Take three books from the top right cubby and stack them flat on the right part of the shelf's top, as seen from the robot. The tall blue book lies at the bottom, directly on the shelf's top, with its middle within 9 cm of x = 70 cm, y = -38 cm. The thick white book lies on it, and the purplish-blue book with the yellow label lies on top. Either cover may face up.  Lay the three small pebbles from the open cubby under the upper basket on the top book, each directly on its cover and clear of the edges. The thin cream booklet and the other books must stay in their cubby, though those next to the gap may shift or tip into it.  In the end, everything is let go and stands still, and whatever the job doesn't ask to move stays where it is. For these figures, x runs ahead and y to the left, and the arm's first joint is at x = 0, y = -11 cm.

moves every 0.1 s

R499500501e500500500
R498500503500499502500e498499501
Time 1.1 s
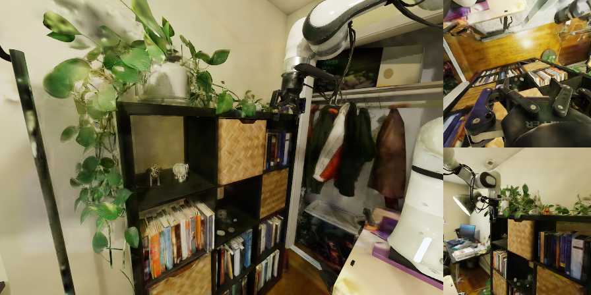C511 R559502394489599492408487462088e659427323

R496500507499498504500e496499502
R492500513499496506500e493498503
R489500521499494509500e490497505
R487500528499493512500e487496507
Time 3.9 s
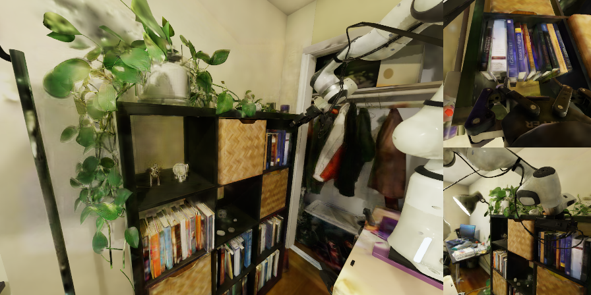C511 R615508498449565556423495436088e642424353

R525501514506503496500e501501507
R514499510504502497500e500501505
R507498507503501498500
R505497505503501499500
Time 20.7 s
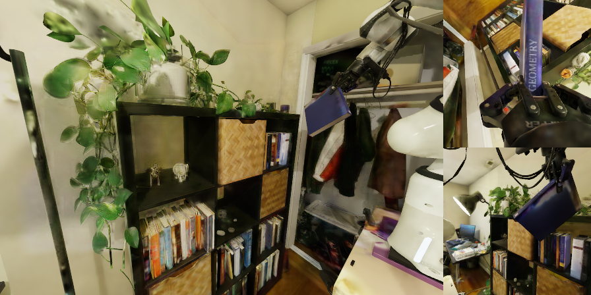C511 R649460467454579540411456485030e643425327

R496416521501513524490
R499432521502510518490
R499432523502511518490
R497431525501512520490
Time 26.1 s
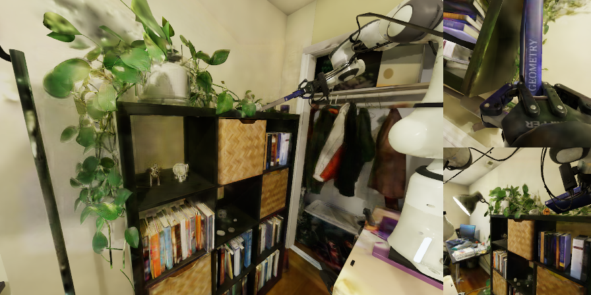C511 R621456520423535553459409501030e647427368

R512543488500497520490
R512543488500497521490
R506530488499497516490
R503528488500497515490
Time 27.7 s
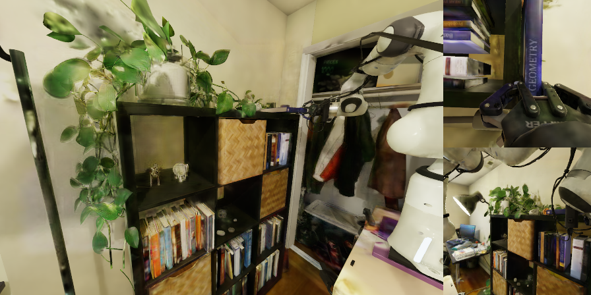C511 R628480521416503554497400500029e652431379

R496507486500496504521
R495505486500496503521
R496508485499496502513
R495511485499496500500
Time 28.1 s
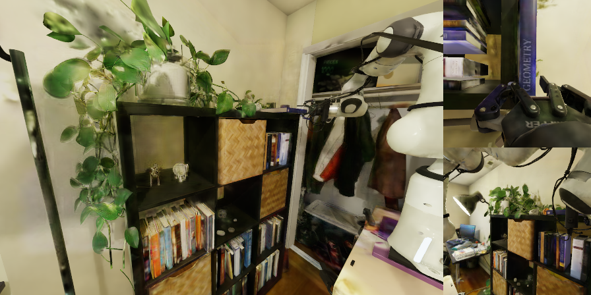C511 R628478521416499554500400499050e652432379

R495513485499496500500
R495513486498496500500
R495512488498497499500
R495510492498498498500
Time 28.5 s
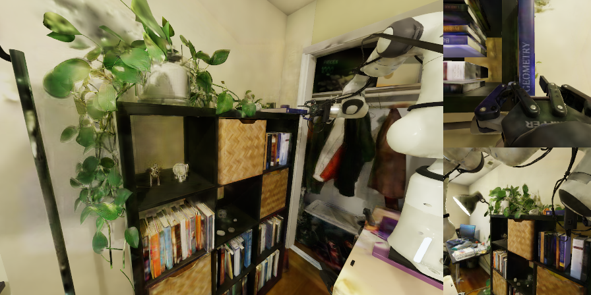C511 R628479519415498552502400498050e653432379

R496511494498499498500
R497510495
R498507497
R500504499
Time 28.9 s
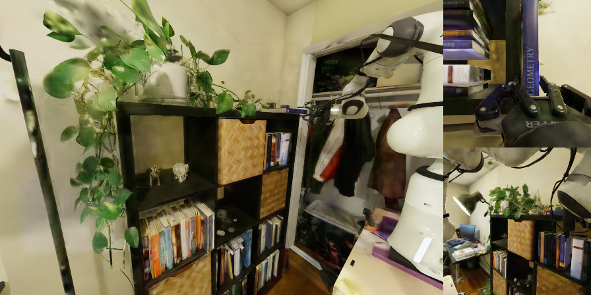C511 R627481517414499551501400500050e652431379

R500502500
hold
R501501502
R501501502
R501501502
R501501502
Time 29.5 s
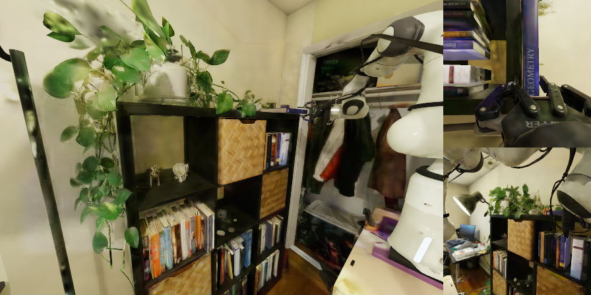C511 R627481517414500551501400500050e652431378

R500501502
R500501502
hold
hold
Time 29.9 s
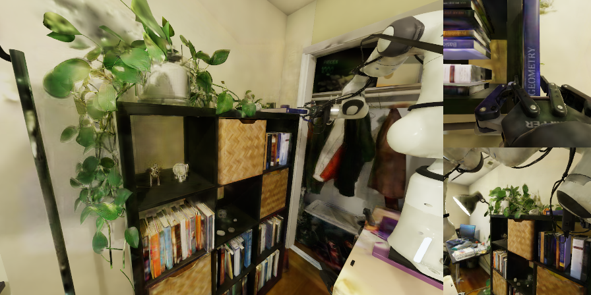C511 R627482517414500551500400500050e652431378

hold
R508499490499502497500
R517500479497505495500
R524499467496507493500
R527498459495509492500
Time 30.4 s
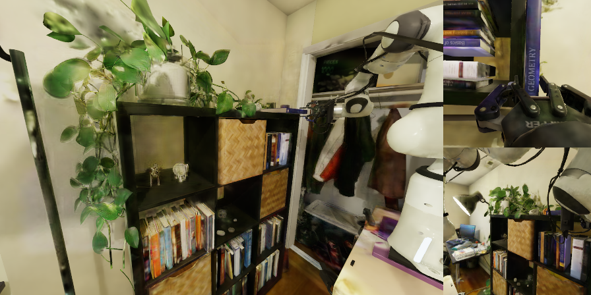C511 R632483513417506555494400502050e652429374

R520497466513505483510
R511497476531500473510
R503499486545496465517
R501503493552494461509
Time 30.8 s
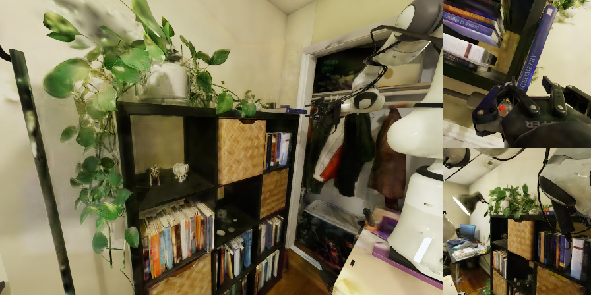C511 R635481507420511559468409473065e650426365

R501504497555493459517
R501503499556492458509
R501501500557492458517
R501500500558492458510
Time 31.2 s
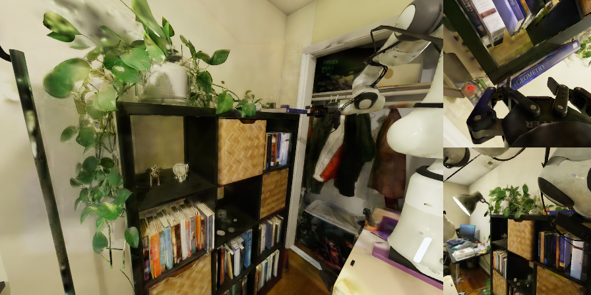C511 R635482506420511559442458430084e650426364

R489501497538497466508
R476503494518503474500
R464503490503509480500
R457500486497511483500
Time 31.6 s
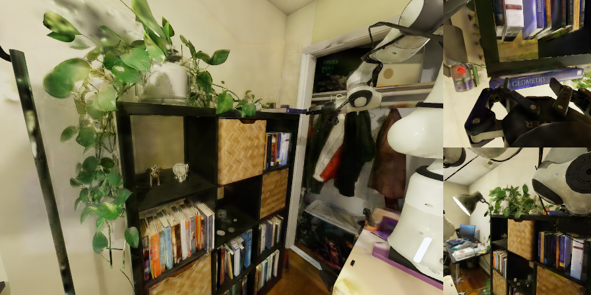C511 R630484506426521564433491426088e647425359

R467497486497509489500
R475497492496509491500
R480499500495509494500
R482501506494509495500
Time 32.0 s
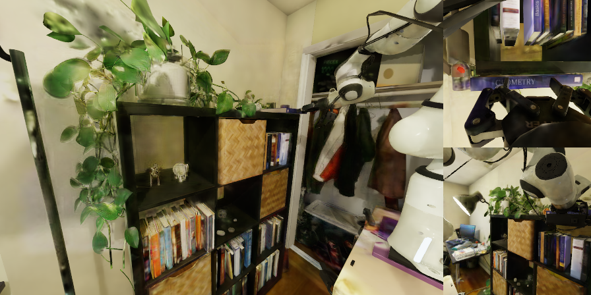C511 R623483504436531570426499433088e644423350

R483501510495507496500
R483501511495504497500
R482501512496503498500
R482500513496502499500
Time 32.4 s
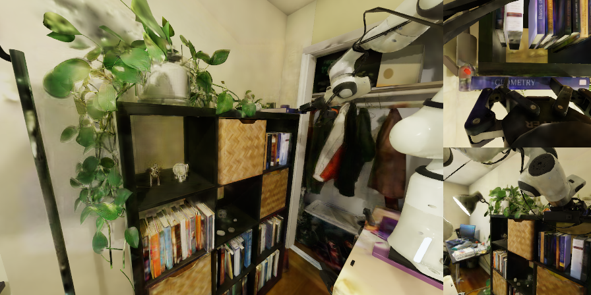C511 R622484505444537574421501439088e642423349

R481500515496502499500
R480500516496501499500
R481500516496501500500
R483500516497500501500
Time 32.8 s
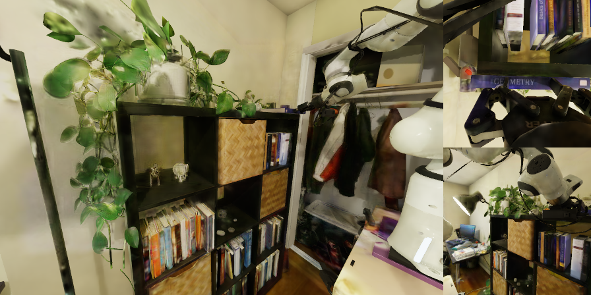C511 R620484506447540575419502441088e642423349

R485501515
R487501514
R487502514498499502500
R487502514498499502500
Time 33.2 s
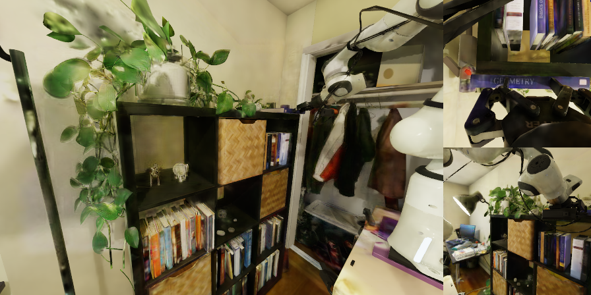C511 R619483507447540575419502441088e641423350

R489502513
R492502510
R496502506
R499502502
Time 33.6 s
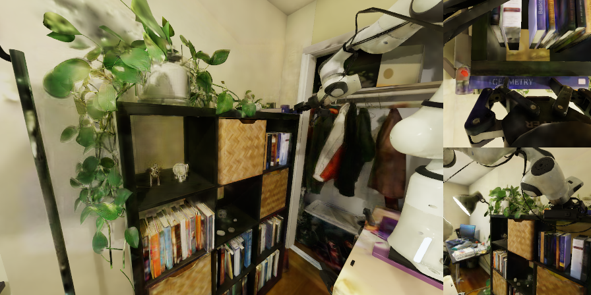C511 R616484510446540574419500441088e641424353

hold
hold
hold
R502500499
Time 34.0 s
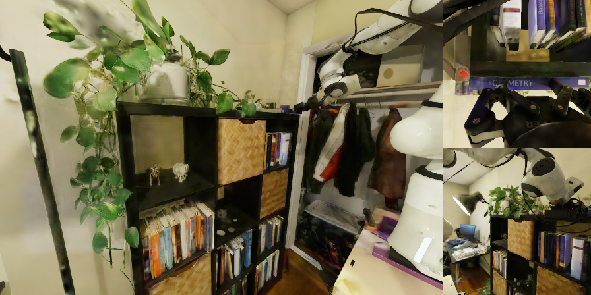C511 R616484510446541574419500441088e641424353

R502499498
R502499498
R502499498
R502499498
R502499498
R510504488
R518509477
R522522474
R523530474
R518536480
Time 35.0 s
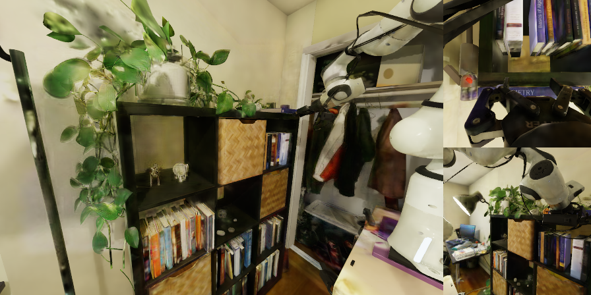C511 R621492506447543573419499442088e642424353

R513539488503498501500
R509542495503498501493
R508544502503499501493
R506545507502500500493
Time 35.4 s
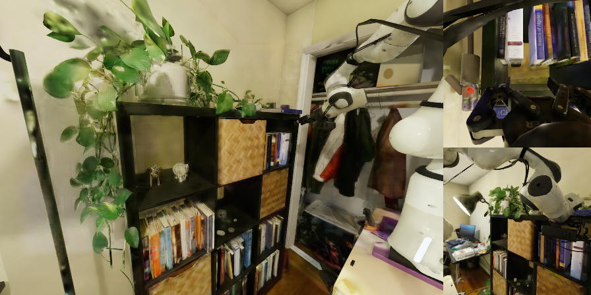C511 R623503505446543573419499441081e643424356

R505544510501500499500
R502543514500501498500
R500541518499502497500
R498537521498502496500
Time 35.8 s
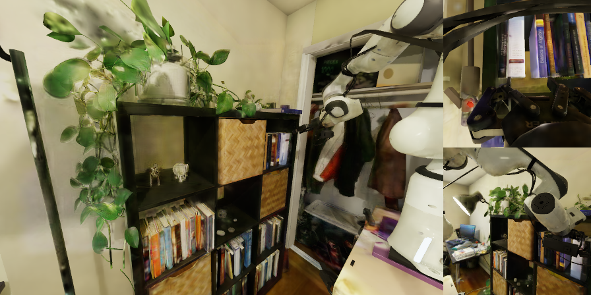C511 R624519507447547571419498441080e643426366

R497533522498503495500
R496528520498503495500
R498518516500503497500
R499514514500503497500
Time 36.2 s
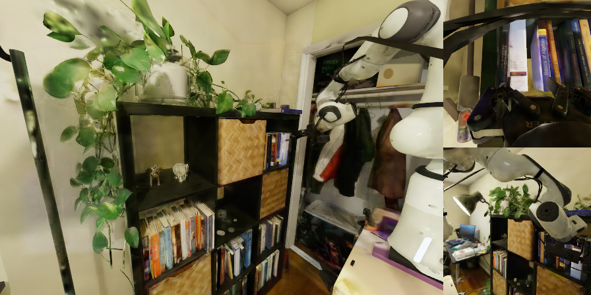C511 R622528511449551569418497442080e643429373

R501511512500503497500
R501510511500503497500
R500509510501502497500
R500509509501502497500
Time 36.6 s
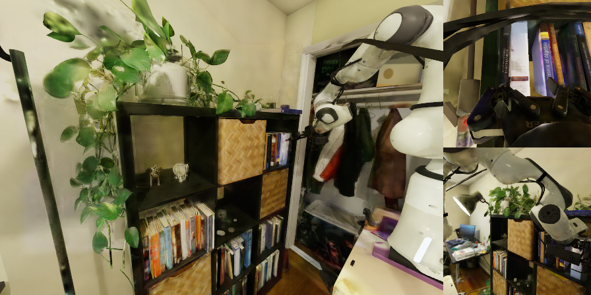C511 R621531513451553569418498443080e643430377

R500509509501502497500
R500508508501503497500
R500508508501503497500
R501505507501502498500
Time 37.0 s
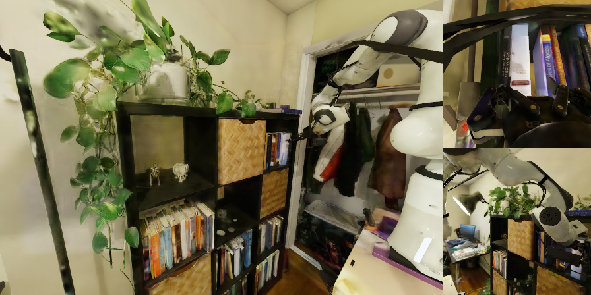C511 R621534514452555569417498444080e643431379

R502502506
R503500505
R503499504
R503499503
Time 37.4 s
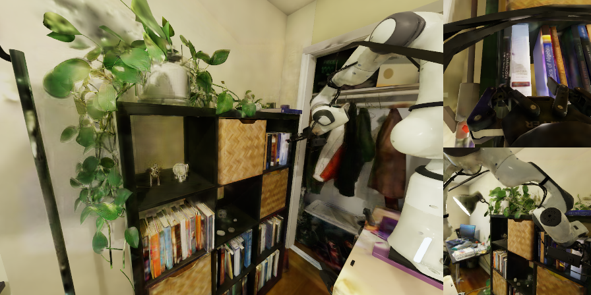C511 R620535515452555568417498444080e643432380

R503499502
R502499502
R501499501
hold
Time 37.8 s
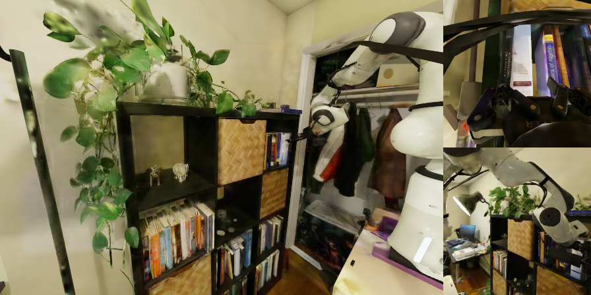C511 R621534515453555570417499445080e643432380

hold
hold
hold
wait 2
R498504504505500503500
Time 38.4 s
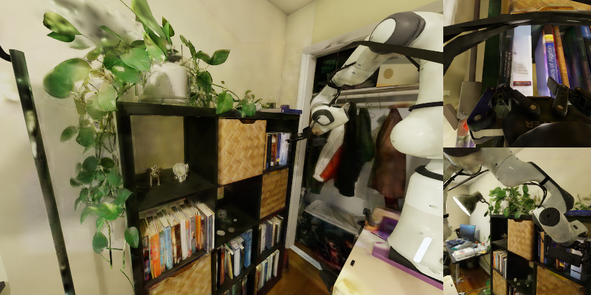C511 R621534515454554570416500445080e643432381

R496507509511500507500
R493511512515500510500
R494513515518499512500
R497510517515499510500
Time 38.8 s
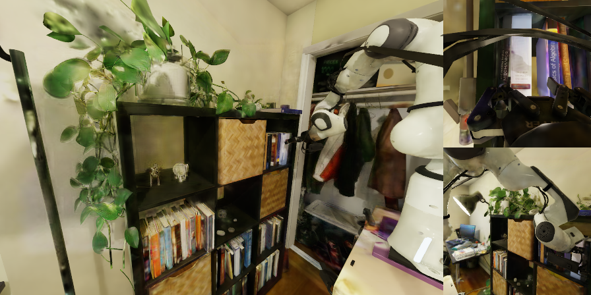C511 R618538518451541577416500446080e644434385

R498505517511499507500
R496499518507499504500
R493493520505499503500
R494492515504499502500
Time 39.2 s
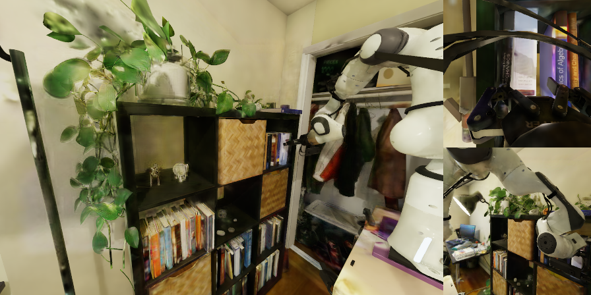C511 R617540522450535579416500446080e645437389

R494493510503498502500
R494494507502498502479
R494494506502498502479
R494494505502498502482
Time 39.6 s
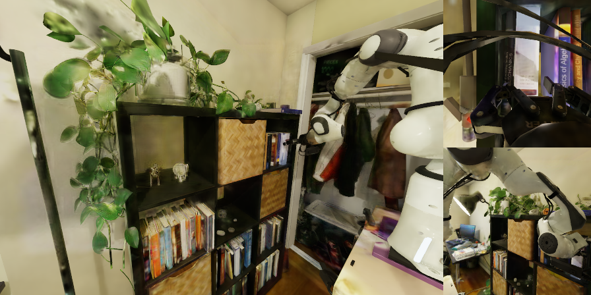C511 R617539524450535579416501446063e645437390

R494495504502498502492
R493496503502498502500
R493496502502498502500
R494497502
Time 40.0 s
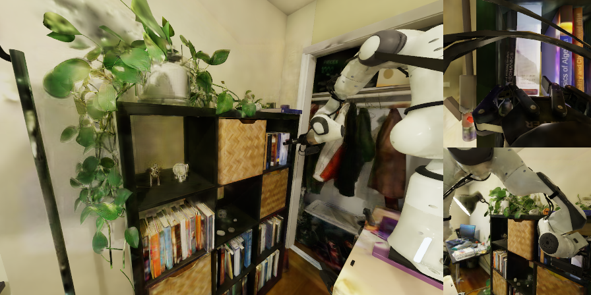C511 R617539524449534579416500446059e645437390

R494497501
R495497501
R496498500
R497498500
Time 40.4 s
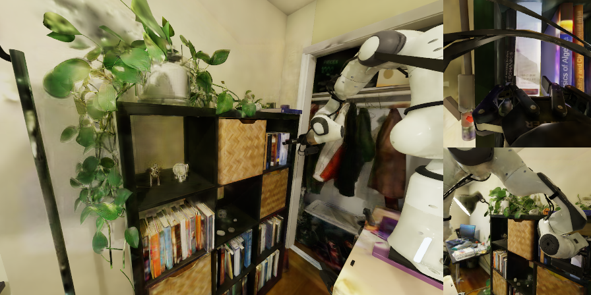C511 R616539525448533579416500445059e645438391

R493499505
R490500510
R487501514
R485503517
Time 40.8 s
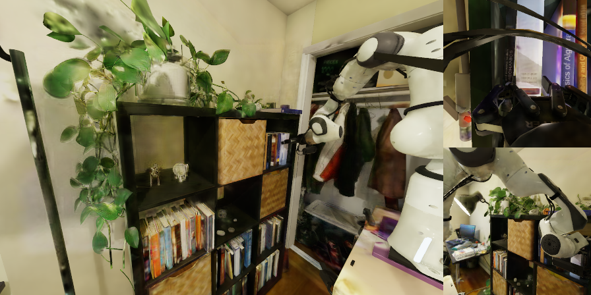C511 R614538527447531579417500444059e644439392

R485505518
R487507518
R491508513497502499500e490508510
R496509508497502499500e491506507
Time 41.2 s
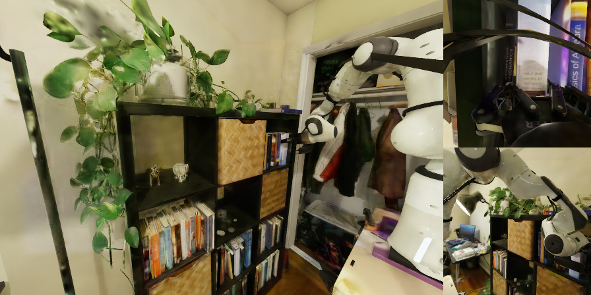C511 R610537531446530579418501443059e643441395

R499509504496502499500
R501508502496503499460
R503507501496503500460
R504507501496503500460
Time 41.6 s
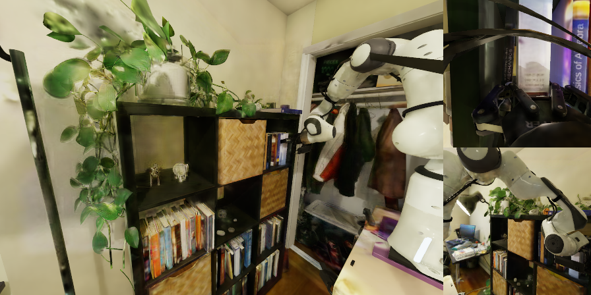C511 R609537532446530579418501443059e642441395

R504507501496503500490
R504507501496503499490
R504507500497503499490
R504507500497502499490
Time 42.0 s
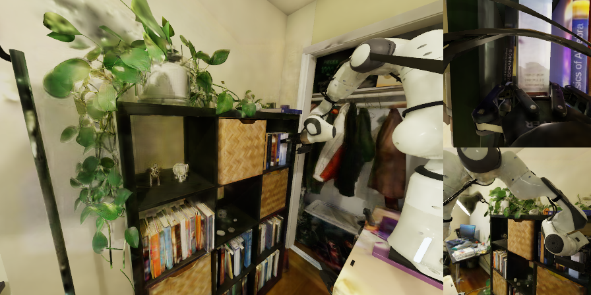C511 R609537532446530579418501443059e642441395

R504507500497502499490
R504507500497502499490
R504502497495502498490
R504498494494502497490
R505493490493502496490
R505488487492502495490
R504487488494501496490
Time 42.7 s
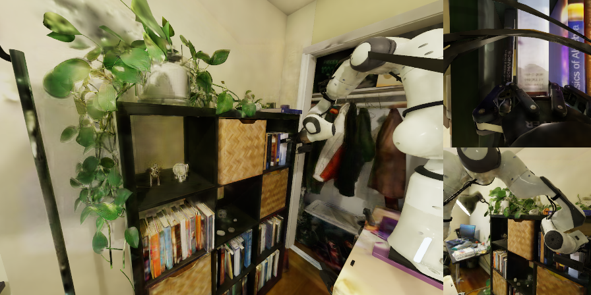C511 R609538531447535577417500444057e641441394

R505487490496501497490
R507487492498501498490
R509488493
R509488493
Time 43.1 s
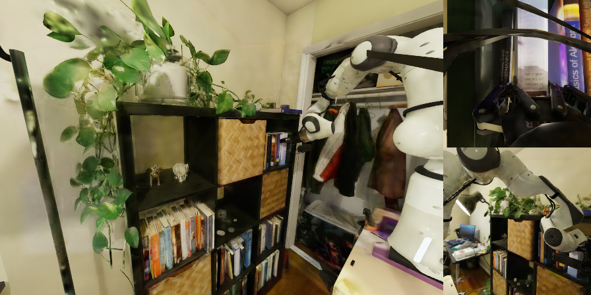C511 R608538530448537577417499444056e640440394

R509488493
R509487494
R507488494
R505490495500501500460
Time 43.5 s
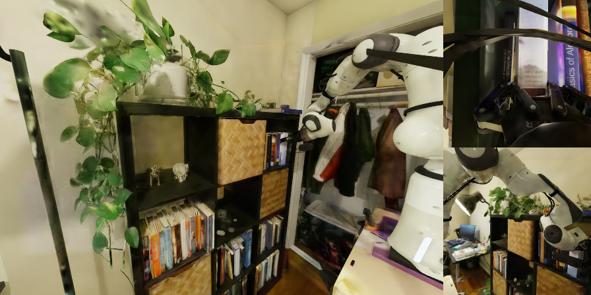C511 R609537529449539577417500444053e640439392

R503492496500501501460
R502493498501501501460
R502494500
R501495501
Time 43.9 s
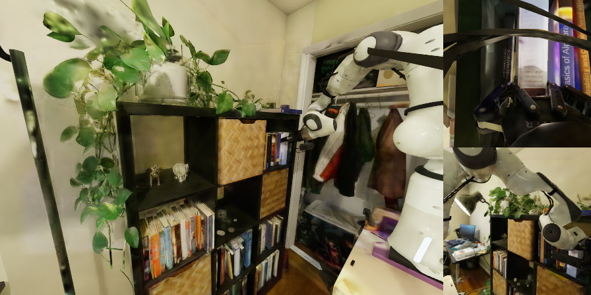C511 R610536528449539577417500445053e641438391

R501495502
R501496503
R500497503
R500497503
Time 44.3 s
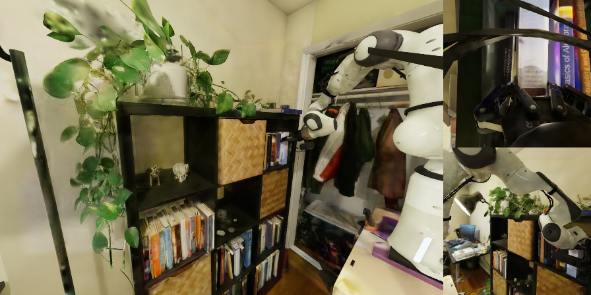C511 R610535528449539577416500445053e641438391

R499498502
R499498502
R499499502
R499500502
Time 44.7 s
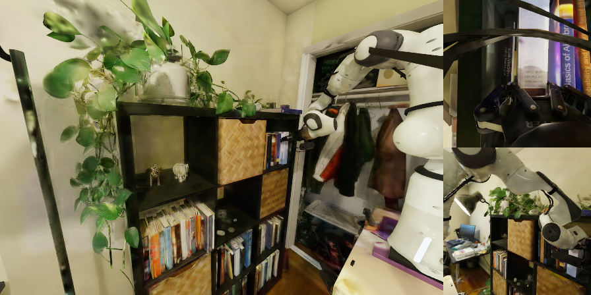C511 R610535528450539577416499446052e641438390

hold
hold
hold
hold
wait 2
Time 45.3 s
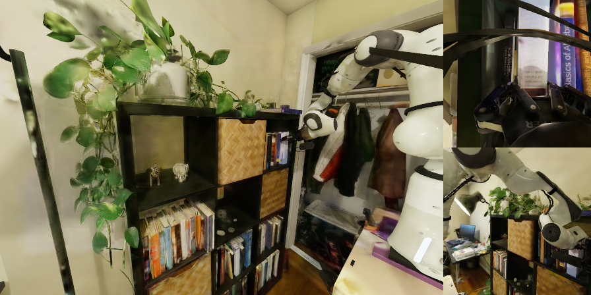C511 R610534528450538577416500446052e641438390

hold
R502494496496499497490
R505486490491499494490
R510478483484500490490
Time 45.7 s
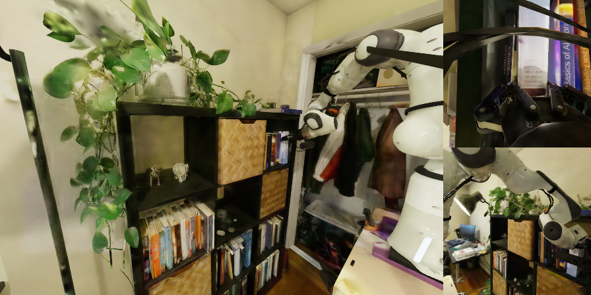C511 R611533528449541575417500444052e641437389

R514471477479501487490
R516470476478502485490
R515476480483504488490
R516479480484505488490
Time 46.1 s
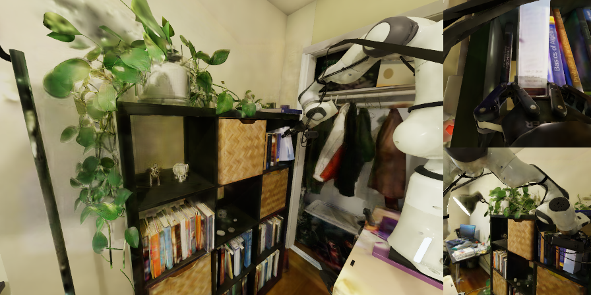C511 R613527523452561564420499441052e640433383

R515485484487506491490
R517484483485506488490
R518483483484506487490
R517485485486506489490
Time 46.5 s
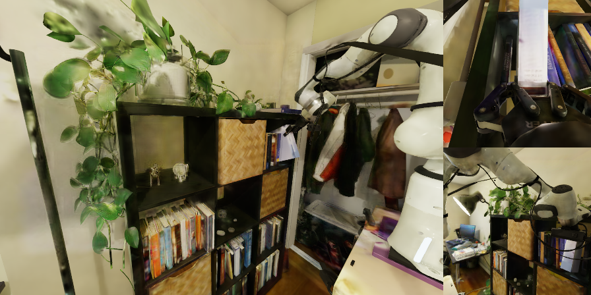C511 R615524519460575553419499441052e640431378

R524486476485505488490
R529486469483505487490
R526488473487505489490
R522489477486504488490
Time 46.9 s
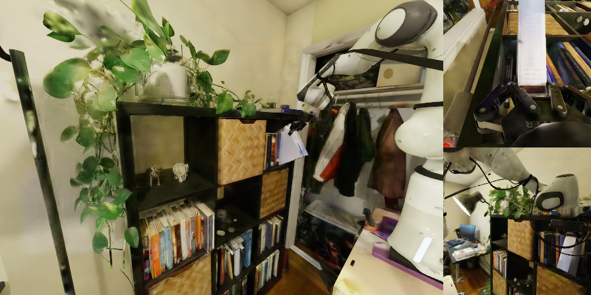C511 R621522511469586540419498442052e641429374

R517489484485504487490
R520488480488504489490
R524486476494504492490
R529481476500504496490
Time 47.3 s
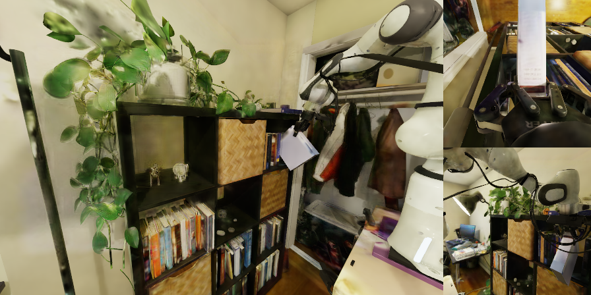C511 R626524502477594525419496442052e642428370

R532473474504505497490
R532467470506504498490
R530464469507503498490
R530463467507501498490
